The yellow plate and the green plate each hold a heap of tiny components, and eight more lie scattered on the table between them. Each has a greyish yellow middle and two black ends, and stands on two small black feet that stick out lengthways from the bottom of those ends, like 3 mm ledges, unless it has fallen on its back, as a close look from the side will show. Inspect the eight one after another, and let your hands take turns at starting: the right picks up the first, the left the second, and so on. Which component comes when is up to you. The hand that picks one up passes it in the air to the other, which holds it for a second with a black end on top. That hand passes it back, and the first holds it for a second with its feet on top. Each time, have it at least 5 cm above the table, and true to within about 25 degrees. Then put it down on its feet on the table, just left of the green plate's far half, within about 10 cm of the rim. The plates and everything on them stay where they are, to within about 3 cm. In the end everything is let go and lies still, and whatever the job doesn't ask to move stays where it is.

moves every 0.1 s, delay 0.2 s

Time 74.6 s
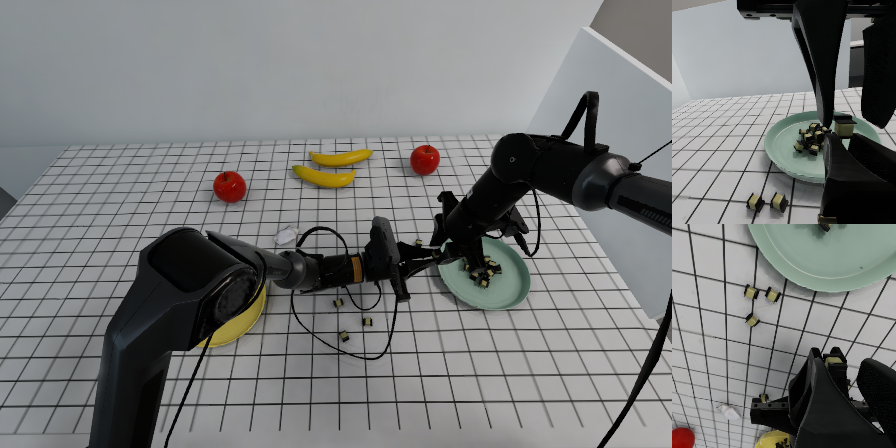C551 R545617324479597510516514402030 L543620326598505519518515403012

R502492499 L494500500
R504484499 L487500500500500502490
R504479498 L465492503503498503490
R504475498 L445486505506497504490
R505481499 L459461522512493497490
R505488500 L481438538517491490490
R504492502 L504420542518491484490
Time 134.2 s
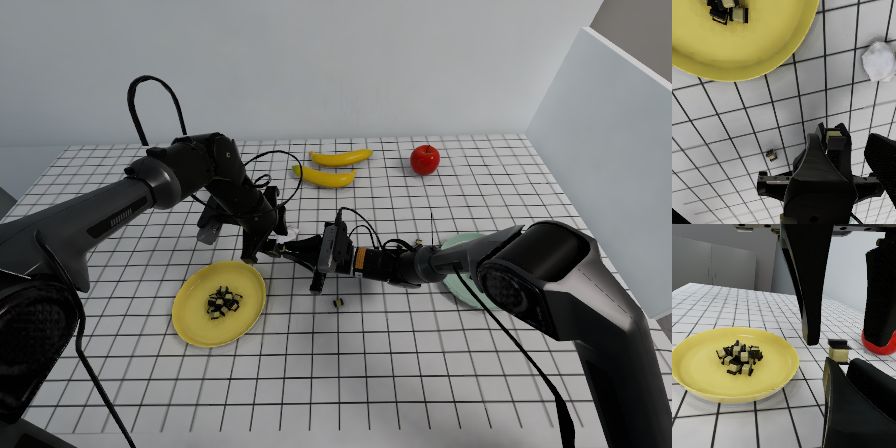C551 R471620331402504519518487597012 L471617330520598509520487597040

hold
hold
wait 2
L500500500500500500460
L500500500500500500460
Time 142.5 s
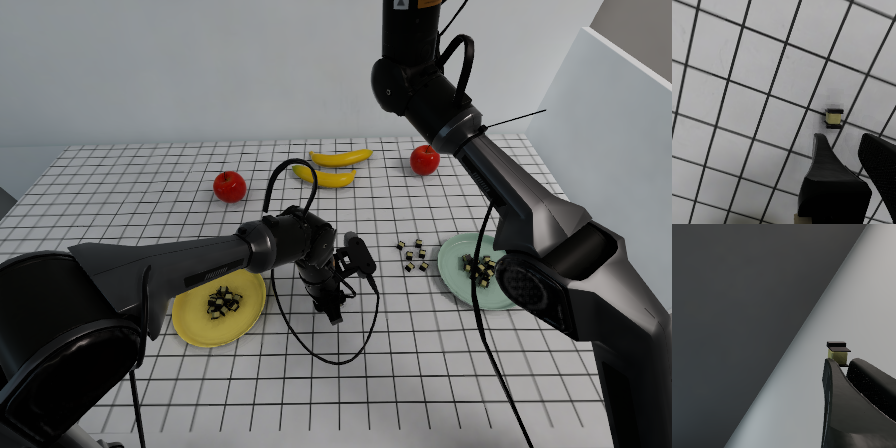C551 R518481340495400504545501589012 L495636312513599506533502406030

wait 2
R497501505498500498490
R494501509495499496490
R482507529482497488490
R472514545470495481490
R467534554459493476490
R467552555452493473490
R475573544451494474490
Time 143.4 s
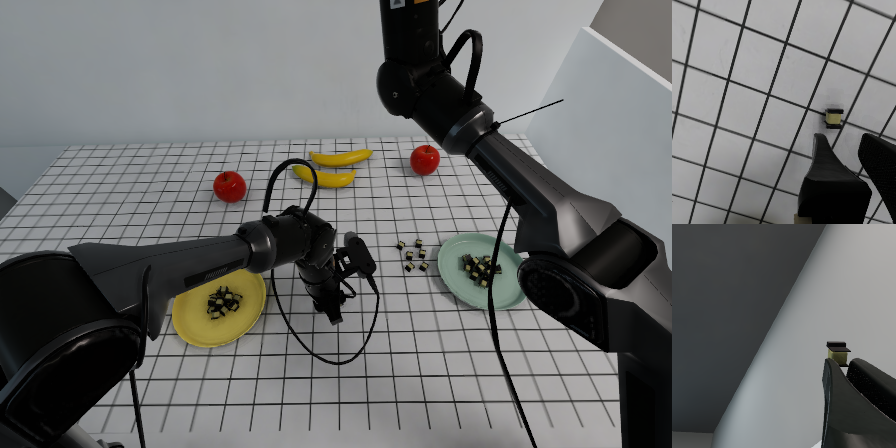C551 R508488355473412539542525587012 L495636312513599506533502406030

R483586535452495475490
R493594522455497477490
R499598514457498479490
R506600506459500481490
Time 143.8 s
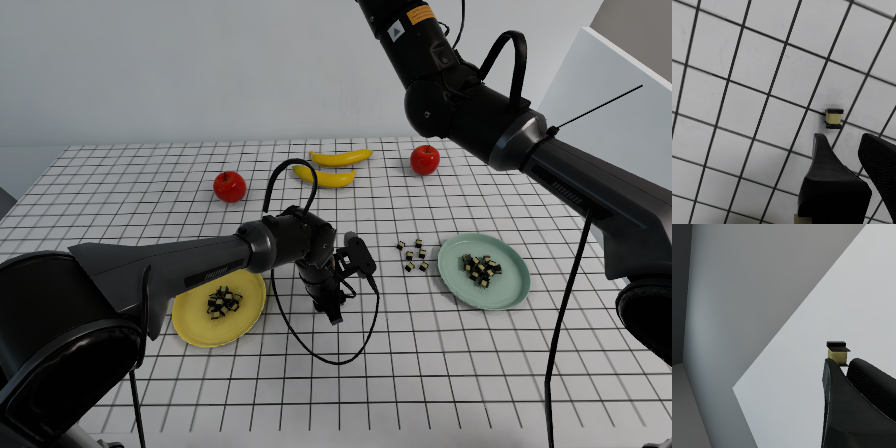C551 R502514366451451572546555569012 L495636312513599506533502406030

R510601501461501482490
R515600495462503482490
R518599492463504483490
R522597487463505483490
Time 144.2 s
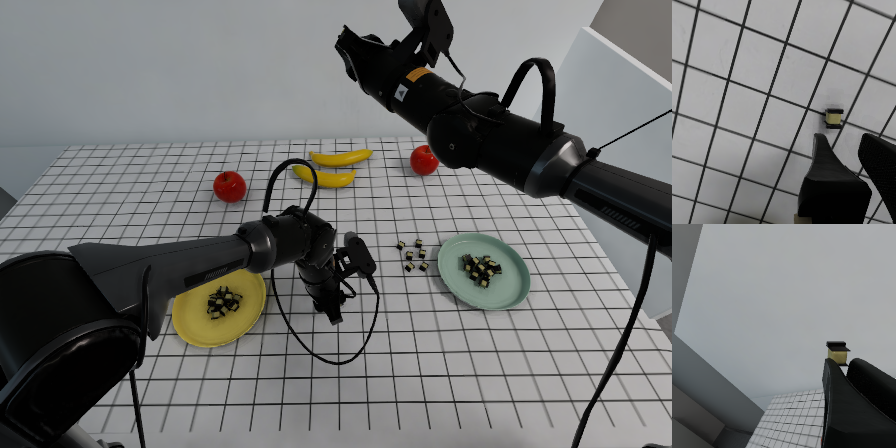C551 R504554365446508584562571534012 L495636312513599506533502406030

R524596485463506483490
R526596482462507482490
R527596481462508481490
R529599479460510480490
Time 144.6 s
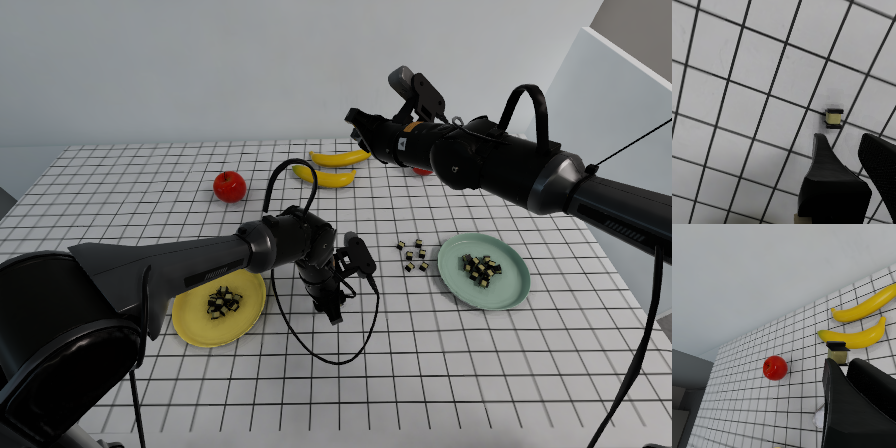C551 R510582358454548575575567503012 L495636312513599506533502406030

R531597478459512478490
R535587473460513477490 L501505501
R538580468461514476490 L501510501
R536569469467513478490 L501516500500501500500
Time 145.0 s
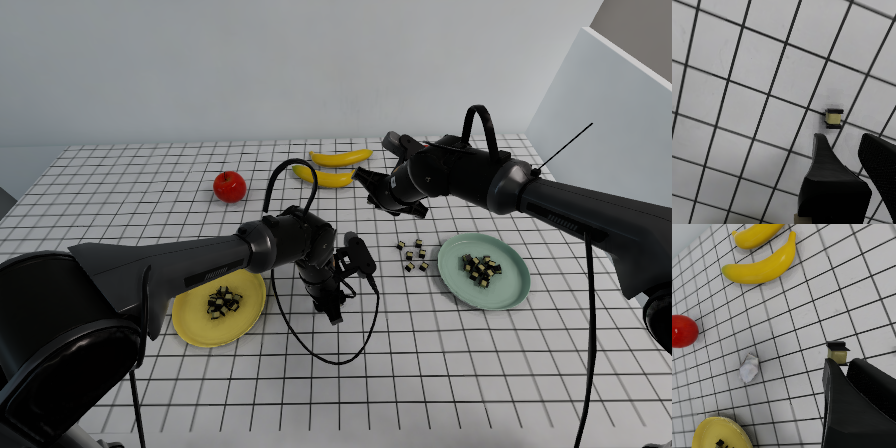C551 R520616348479586546586539467012 L495636312513599506533502406030

R533562472473512480490 L501521499499502500500
R522549484484507487490 L500518499
R513539495493504493490 L500512499
R506523503499501497490 L500506499
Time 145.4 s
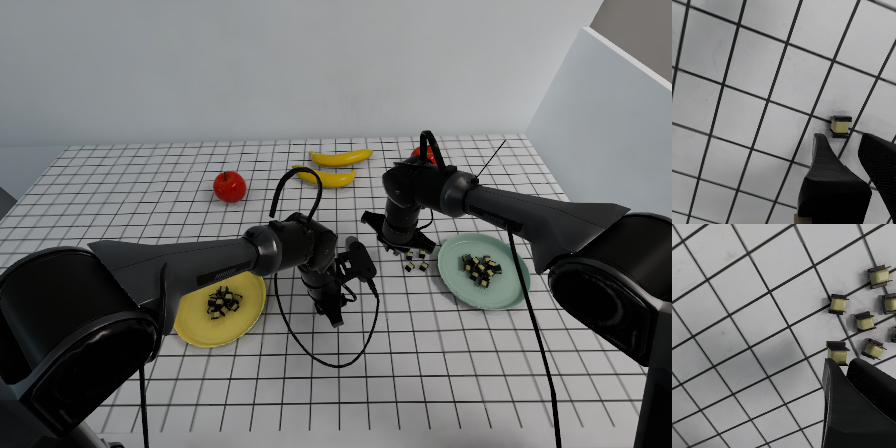C551 R530637336504599514585504448012 L496641312513599506531502405030

R504514505 L500503499
R504508505 L499502499
R503506505 L499502499
R503505505 L499502499
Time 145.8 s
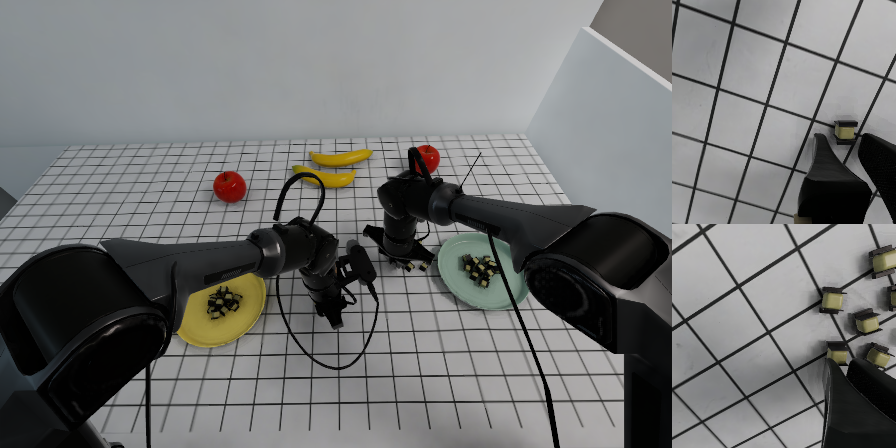C551 R531642336506599512585502447012 L496642312513599506530502405030

R503504504
R503504504
R503504504
R503504504
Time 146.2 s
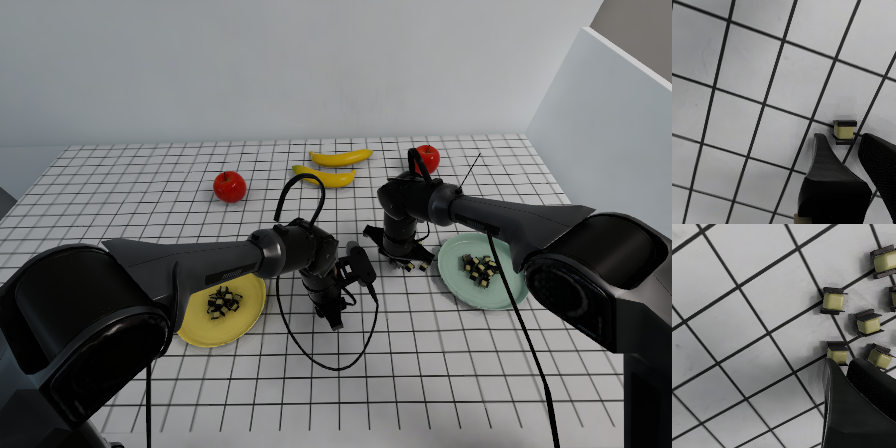C551 R531643336506599512585502447012 L496643312513599505531501405030

R502502503
R502502502
R502502502
R502502501
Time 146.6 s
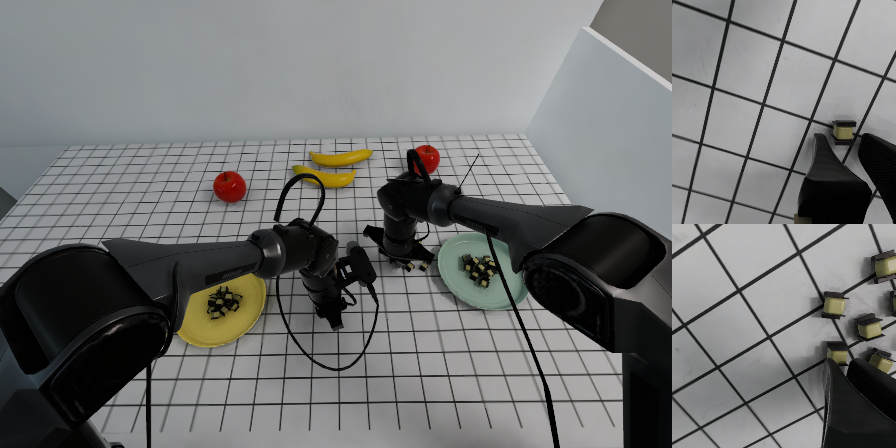C551 R531643337506599513585502448012 L496643312513599505531501405030

R501502501
R501502501
R501502501
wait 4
R500501500499500500514
R500501499499500500513
R500501499499500500509
R499497499
R499497498
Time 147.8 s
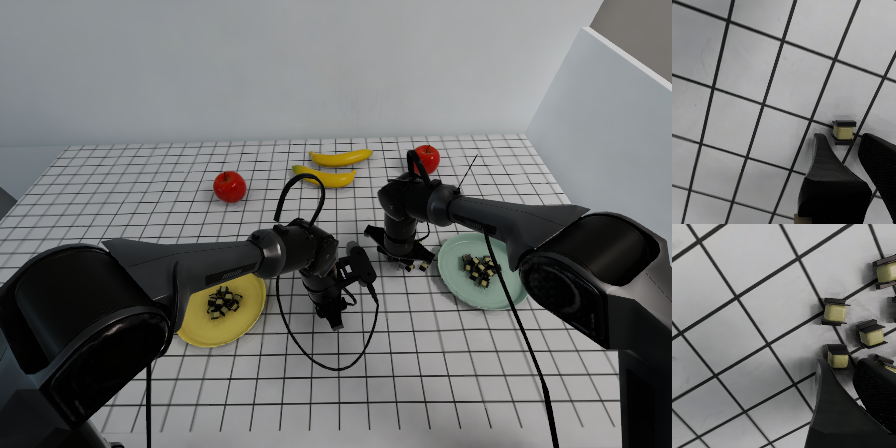C551 R531644337507599513585501447024 L496643312513599505531501405030

R499497499
R499496499 L500500500500500500470
R499494499 L500500500500500500470
R499484500 L500500500500500500485
R499475500 L500500500500500500489
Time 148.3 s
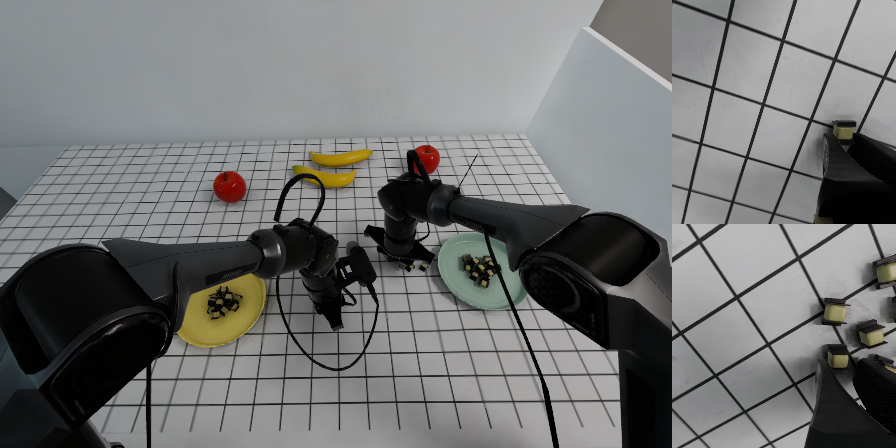C551 R531644337507599513585501447024 L496643312513599505531501405012

R502466498500504502500 L500494500500500500489
R504460496501508505500 L500489500500500500489
R507461492500513507516 L511474507511502496490
R509464490499517509516 L523459515523503490490
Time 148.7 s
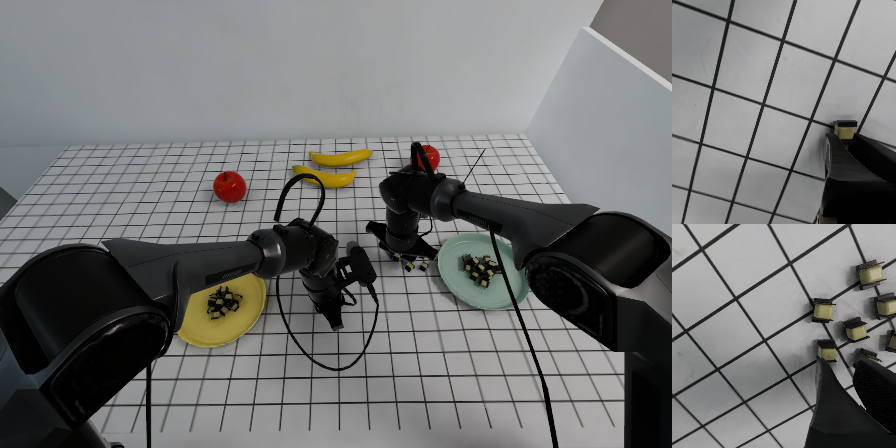C551 R533638337507599512583501445024 L496643312513599505531501405012

R511470486498519509508 L539460523532505481490
R512473484497520510500 L550468528537507474490
R512475484497521510500 L557475527533508467490
R512475484498521510500 L561475524528510463490
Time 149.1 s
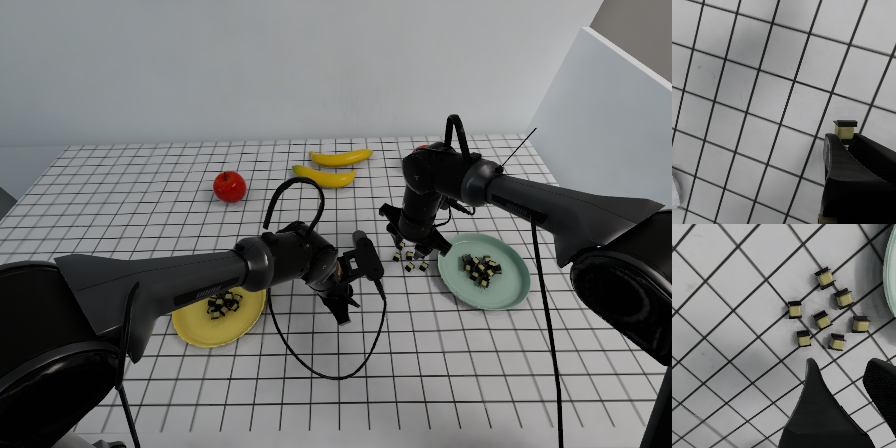C551 R537628335500599511571508430040 L505633318529590532529523407012

R511475484498521510500 L563473518520512459490
R511475484498521511500 L562474513513515456490
R510475485498520511500 L560475506505519454490
R510476484498520511500 L557475502500522452490
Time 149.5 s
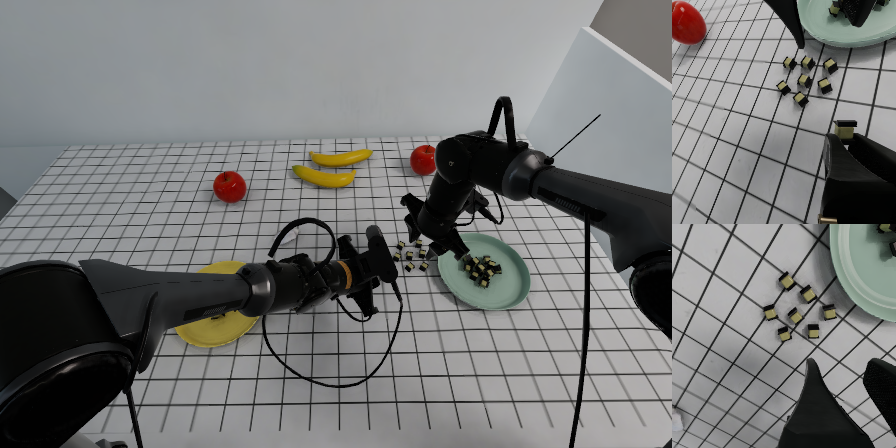C551 R541621330492599510551512415040 L524628325566559547531536412012

R509477484497520511500 L550474499497523455490
R509479484497521511500 L543472497496523459490
R504490488498517509500 L528476496497517472490
R500501491498513507500 L517482496499512482490
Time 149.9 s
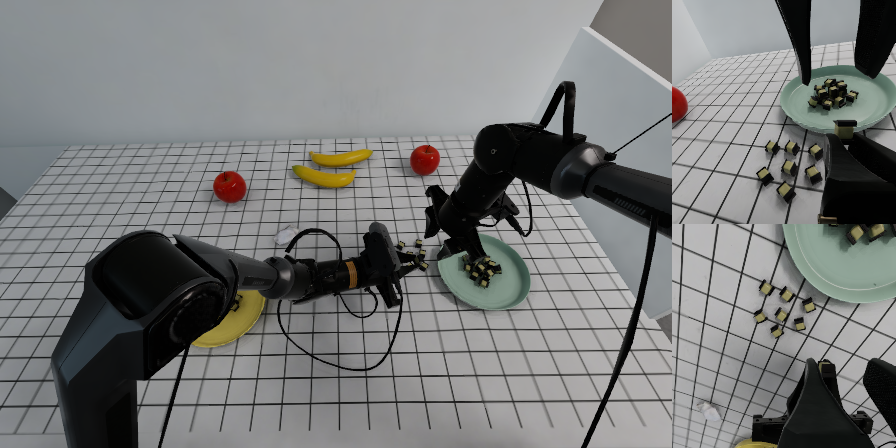C551 R546615327483598510528515405040 L540624327594520528524519405012

R496507495499507505500 L508487497500506491490
R495508499501504503500 L505490499501503495490
R495504500501502502500 L503492499501502497490
R496502500 L503493500
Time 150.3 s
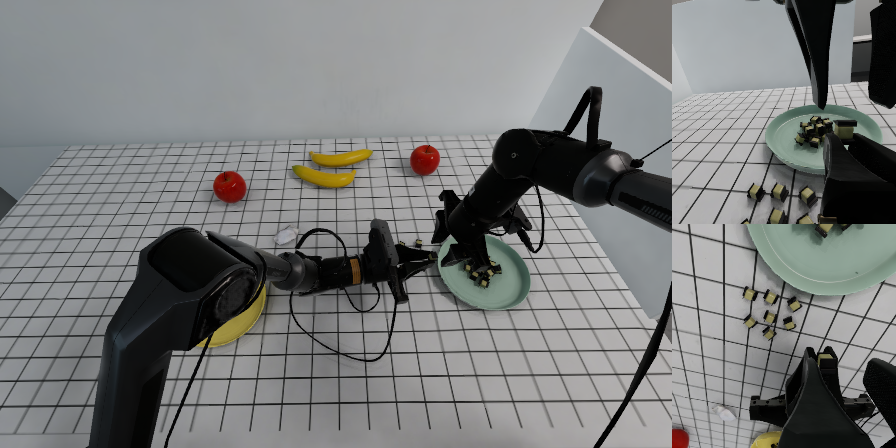C551 R546617324480597509518513402040 L543622326598507519518515403012

R496500499 L503493500
R496500499 L503493500
R496500498 L502494500
R496500498 L501496500
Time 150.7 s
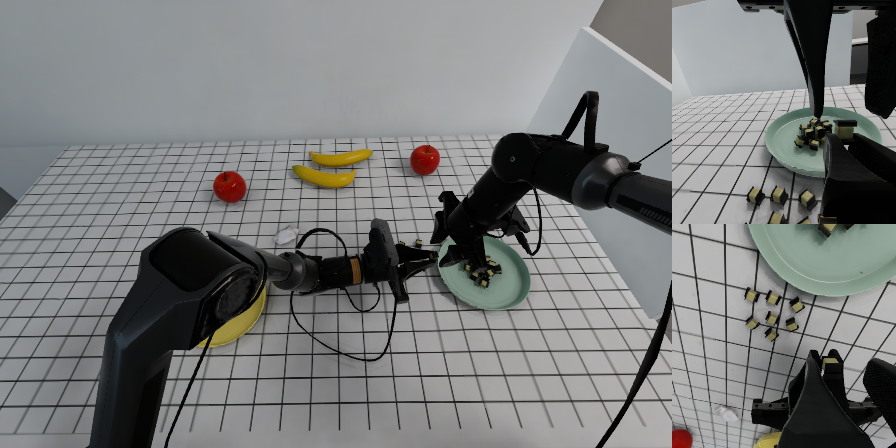C551 R546617324479597510517514402040 L544621326598505519518515403012

R497500498 L501498500
R498499499
R498498500
R499498500
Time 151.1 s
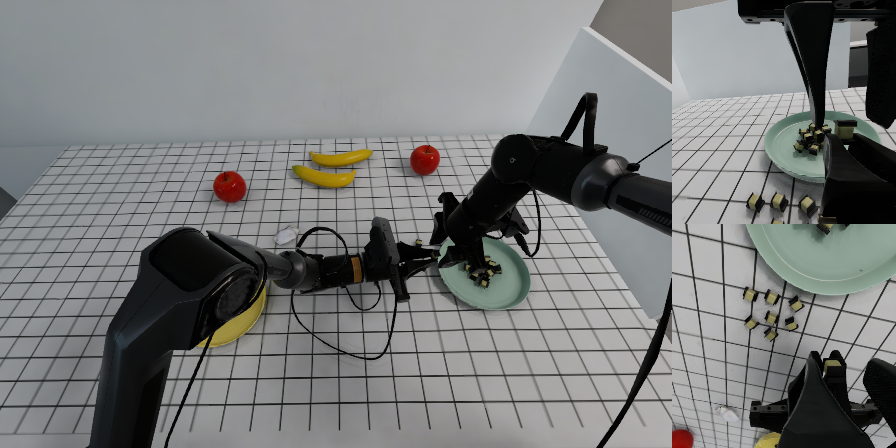C551 R546618324479597510516513402040 L544620326598505518517515403012

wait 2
R500499500501500500460
R500499500501500500460
R500499500501500500477
R500499500500500500489
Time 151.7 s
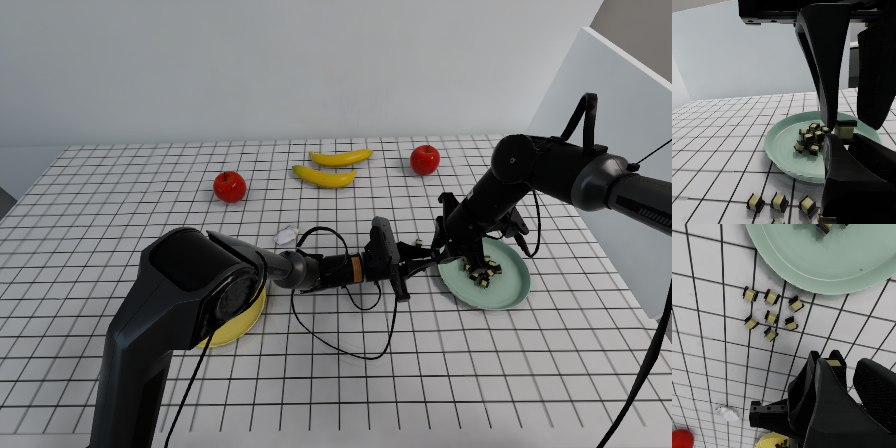C551 R546618324479597510516514402012 L544620326598505518517515403012

R499499500500500500489
R500499500500500500489
L500500500500500500540
L500500500500500500540
L500500500500500500530
L500500500500500500510
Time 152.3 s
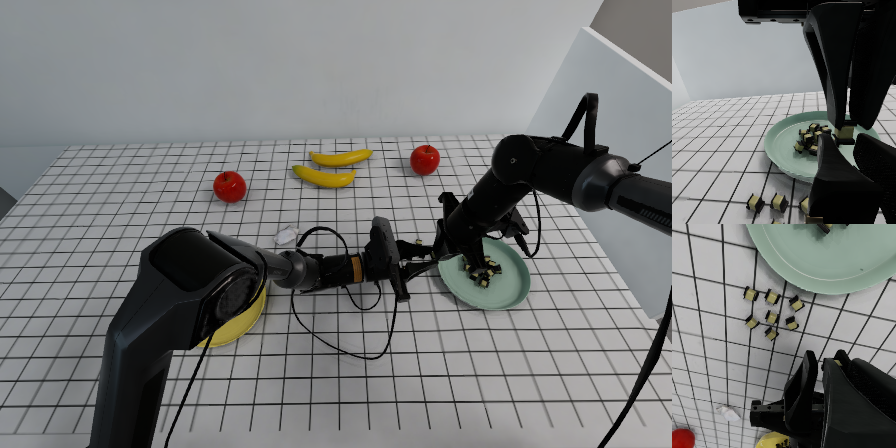C551 R546617324479597510516514402012 L544620326598505518517515403042

hold
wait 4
R500500501502494500490
R500500501503488499490
R499500500507469496490
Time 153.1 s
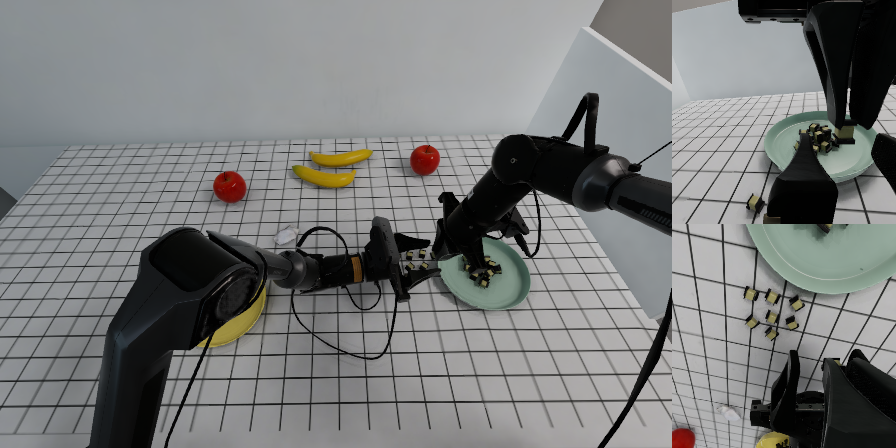C551 R546617324479597510516514402012 L544620326598505518517515403051

R499500500511453494490
R499500501513442493490
R501500501514437492490
R501501501514436491490
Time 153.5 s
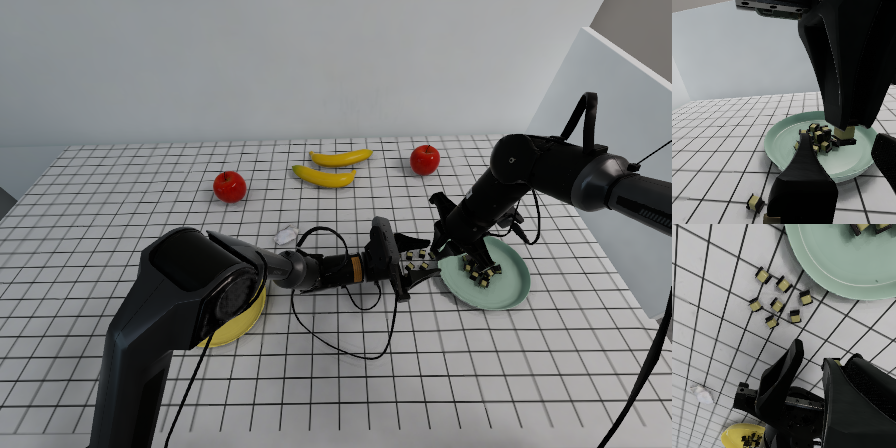C551 R545617325477597511554523419012 L544620326598505518517515403051

R502502500514435491490
R501503500514435490490
R501503500514435490490
R501502500515436491490
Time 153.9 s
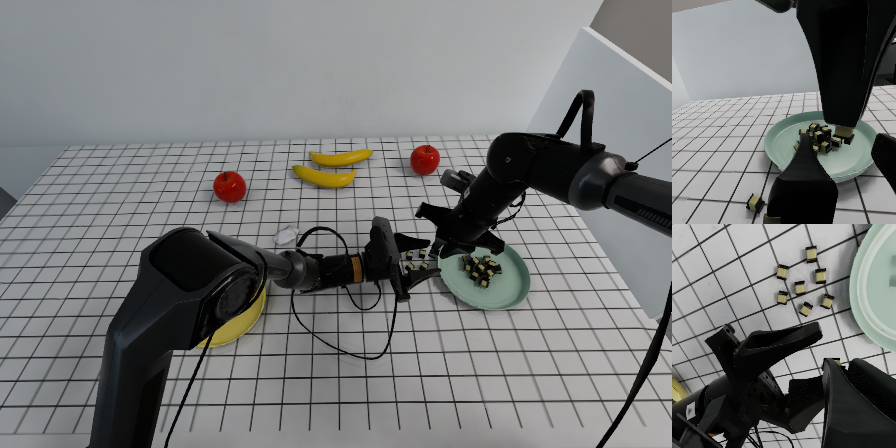C551 R544616325476597511594526479012 L544620326598505518517515403051

R502502500514436491490
R502502500515436491490
R502502499515435491490
R501502499516435491490
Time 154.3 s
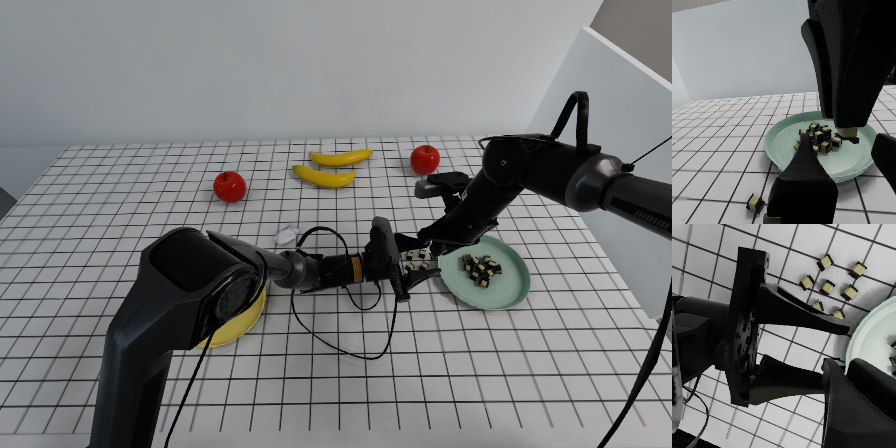C551 R544616325477597509581514557012 L544620326598505518517515403051

R501502499516435491490
R502502500516437491490
R502502500515438491490
R502502500512452493490
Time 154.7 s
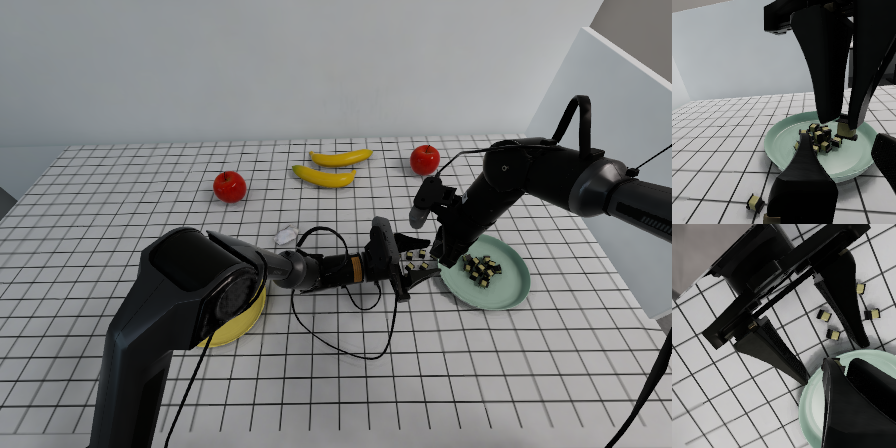C551 R543616325478597509523496597012 L544620326598505518517515403051

R502502499508466495490
R502502499504482497490
R502502499502491498490
R501502499501496499490
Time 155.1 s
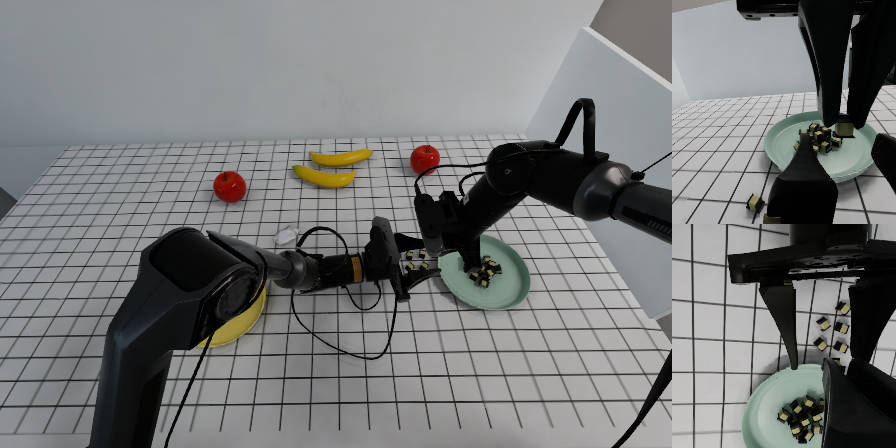C551 R543616325479597509487488598012 L544620326598505518517515403051

R501502500
R501502500
R501502500
R501502499
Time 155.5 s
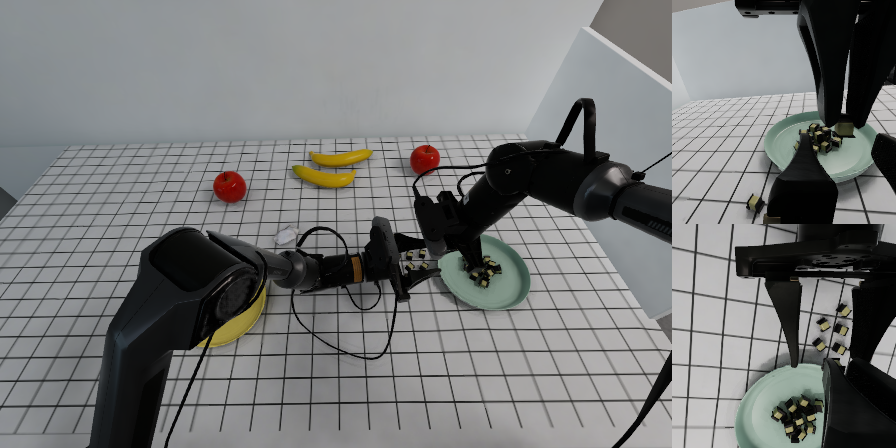C551 R543616325479597509484487598012 L544620326598505518517515403051

hold
hold
hold
hold
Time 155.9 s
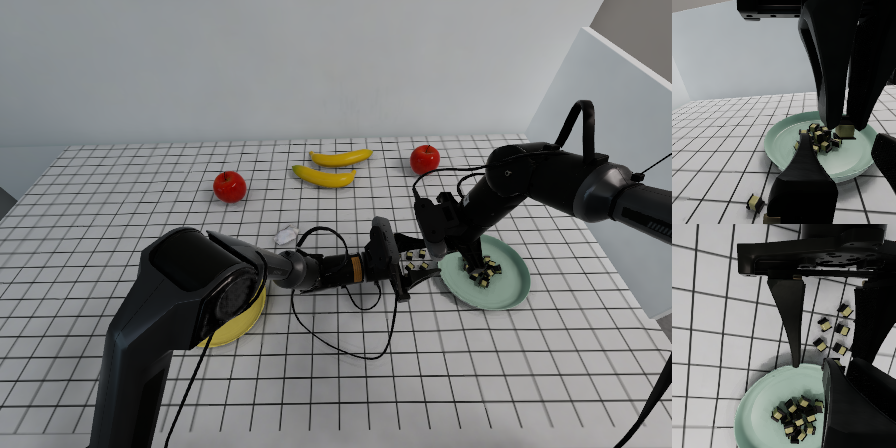C551 R543617324479597509484487598012 L544620326598505518517515403051

L500500500500500500460
L500500500500500500460
L500500500500500500464
L500500500500500500483
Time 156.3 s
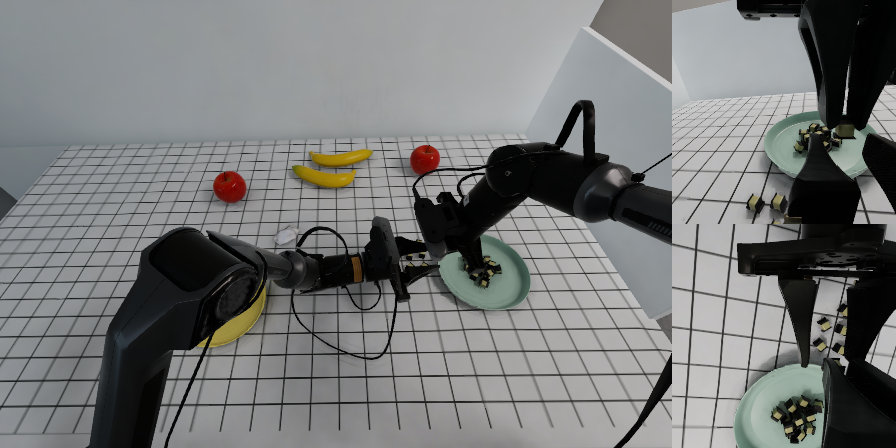C551 R543616324479597509484487598012 L544620326598505518517515403015

L500500500500500500489
L500500500500500500489
L500500500500500500489
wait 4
R500500500500500500519
R500500500500500500519
R500500500500500500513
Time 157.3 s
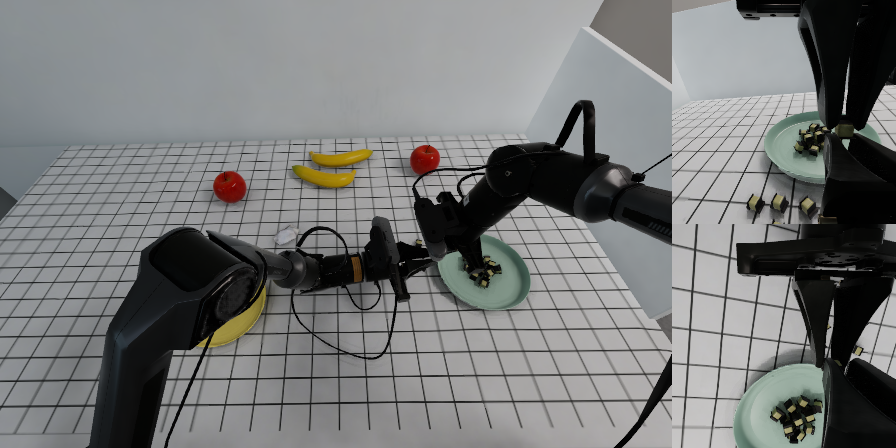C551 R543616325479597509484487598017 L544620326598505518517515403012

hold
hold
hold
R502494499500500500523
R503488498500500500523
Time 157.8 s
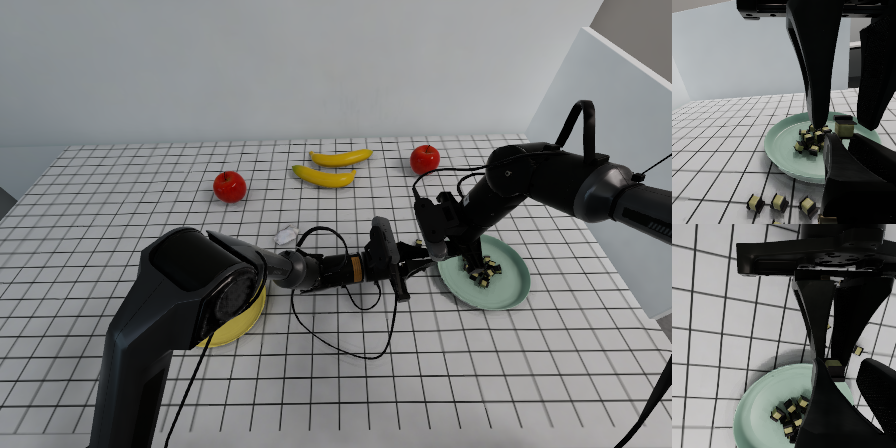C551 R543616325479597510484487598036 L544620326598505518517515403012

R516482491499516501510 L493500499
R530478486499531503500 L487500498
R544485480500551506500 L488475514505496495490
R551496475500561507500 L493450529511493489490
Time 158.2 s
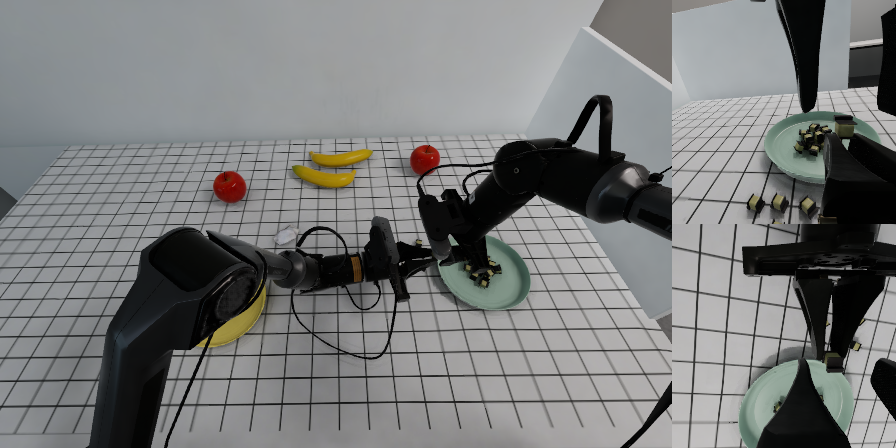C551 R546611323479597513496486599052 L543620326598504518517515403012

R553504473502567510500 L504422541516490482490
R552505476505568512500 L512404548518489477490
R551504477508568514500 L512393544518489474490
R550504477510567515500 L510390536517490473490
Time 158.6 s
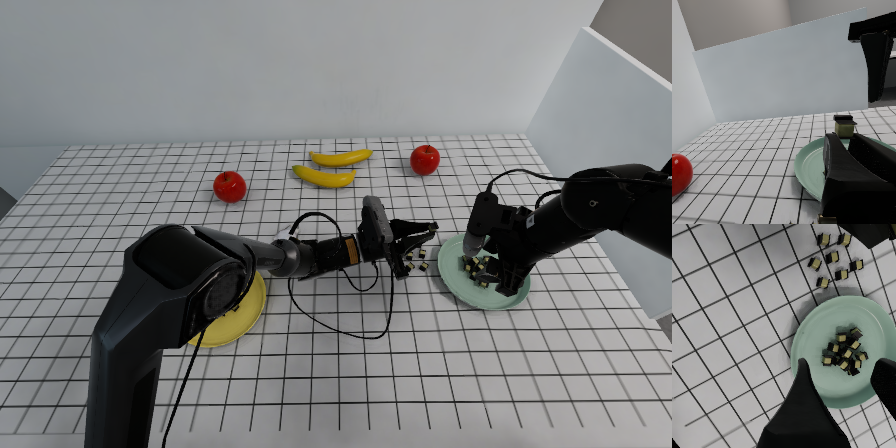C551 R564611312485595526562489578052 L543601338596486526529525407012

R543504480511559515500 L505389523515491472490
R536504483511551514500 L500388516514492471490
R524502491509534509500 L492389507513494471490
R515500496506521506500 L485389501513495470490
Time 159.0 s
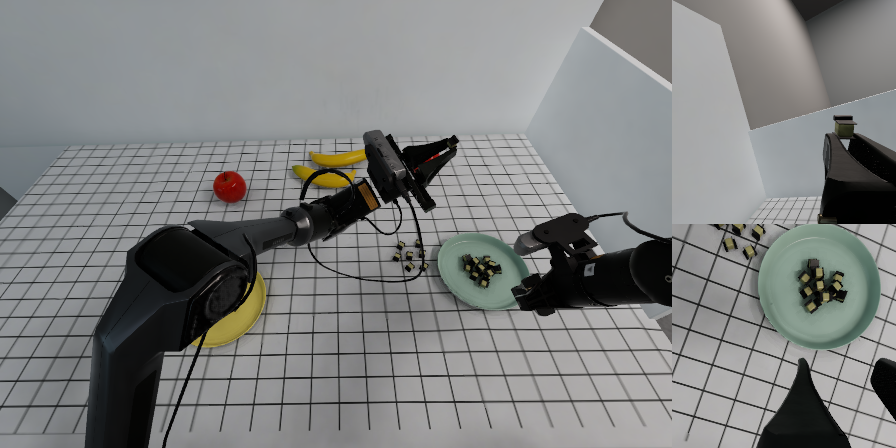C551 R579613303495590543598497520052 L545564349583452530547530417012

R508498501504510503500 L477394493511496469490
R505498503502505501500 L471396487510498469490
R502498504502503501500 L464402479510499468490
R502498503502502501500 L458406474510501468490
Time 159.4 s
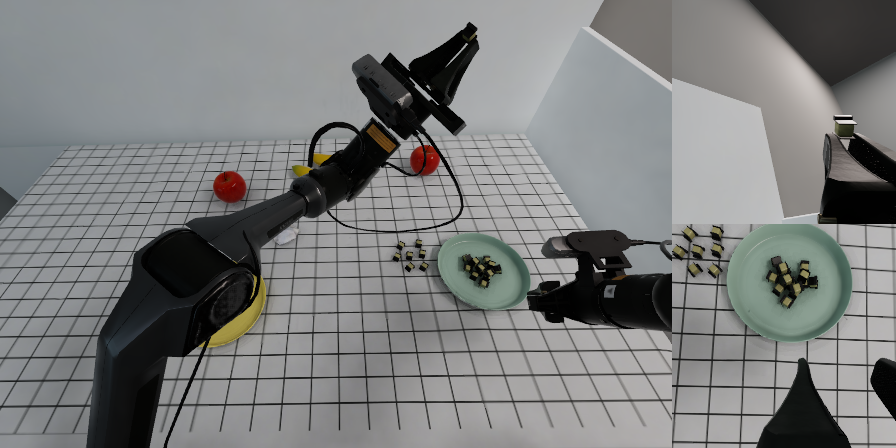C551 R583613301498588547600500503052 L537522348555419522562522425012

R502498503 L451414468509503468490
R502498503 L446420465508504468490
R500499503 L448435466506505472490
R500499502 L452447468505505475490
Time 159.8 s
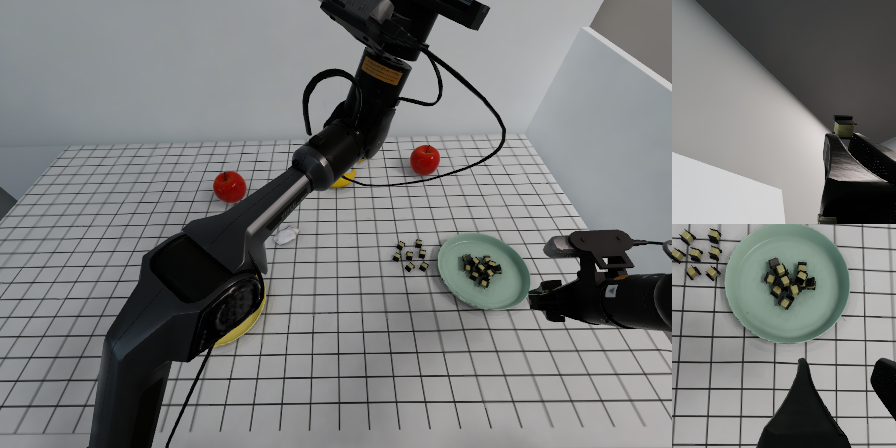C551 R583613302499588547600500502052 L522494338525404510566509425012

L469469480503504484490
L482482488501503490490
L496495498499501497490
L504501503
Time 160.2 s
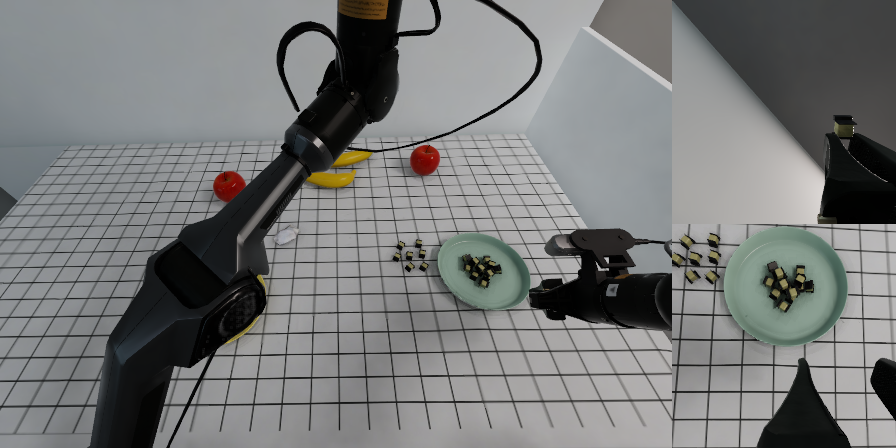C551 R583613302499588548600501502052 L508479328501400501563500422012

L506503504
L507503504
L506503504
L506503504
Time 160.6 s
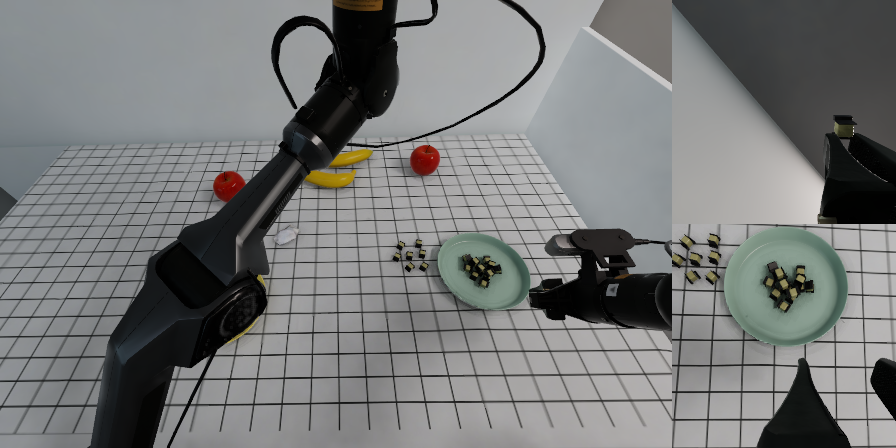C551 R583613302498588548600501502052 L507479328500400501562499422012

L506503504
L506503504
L505502504
L504502504
L502501502
hold
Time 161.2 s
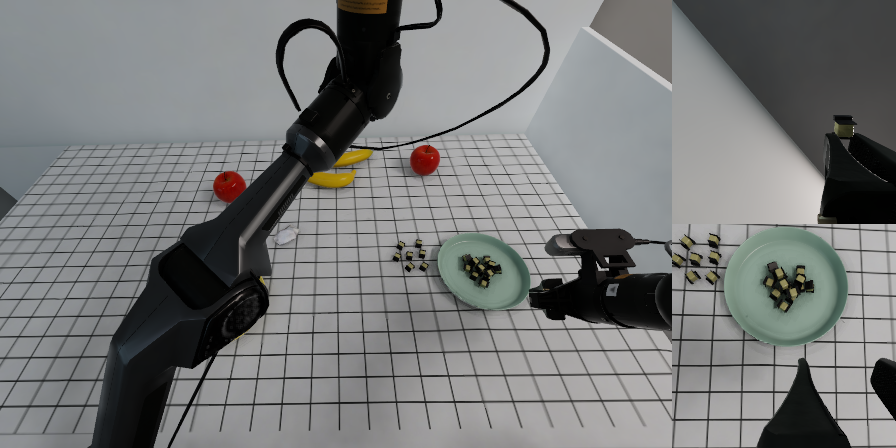C551 R583613302498588548600501502052 L508480329501400503562498422012

hold
L499499499
L499499499
L503499503498500502490
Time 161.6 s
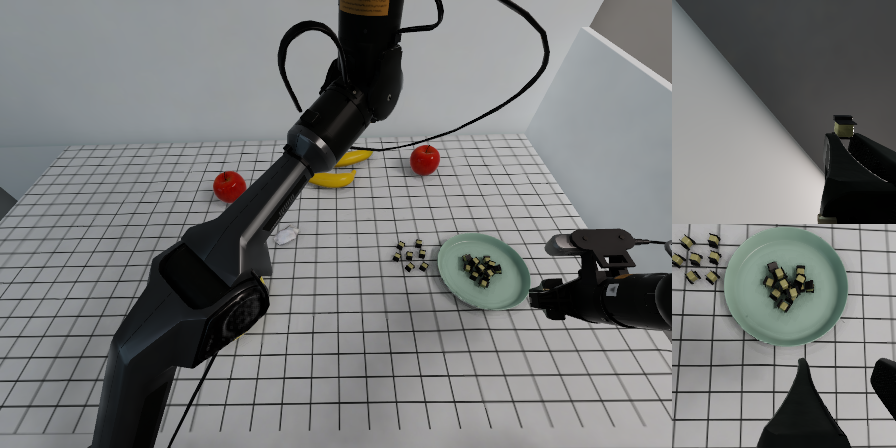C551 R583613302498588548600501502052 L509480329502400503562498422012

L507499507495500504490
L525506523485501514490
L540511535475501523490
L550530543467501531490
L553546544463501536490
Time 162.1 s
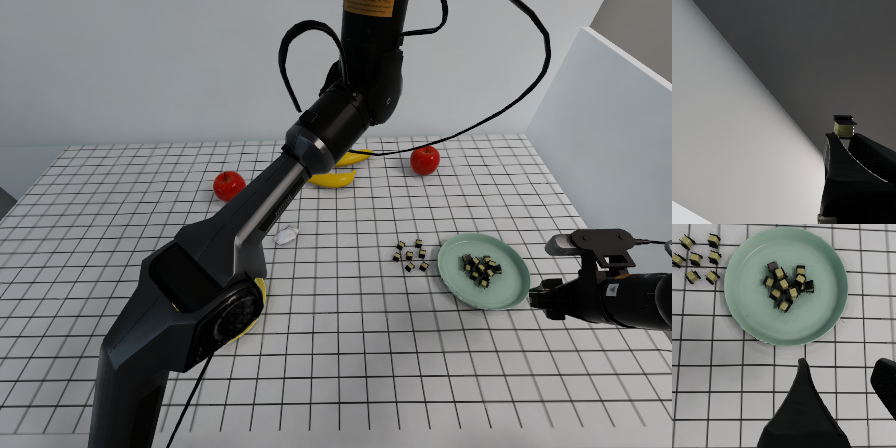C551 R583613302498588548600501502052 L516482336515403518562495422012

L547566536463501537490
L540578528463502537490
L529588516466502535490
L522591508468502534490
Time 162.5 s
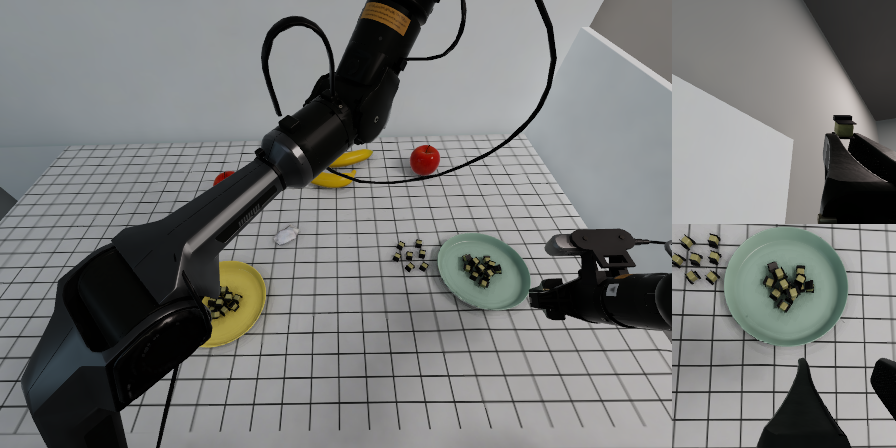C551 R583613302498588548600501502052 L533504350551435557565486425012

L515594501470501533490
L511595496471502532490
L505596492473502531490
L501596489473502529490
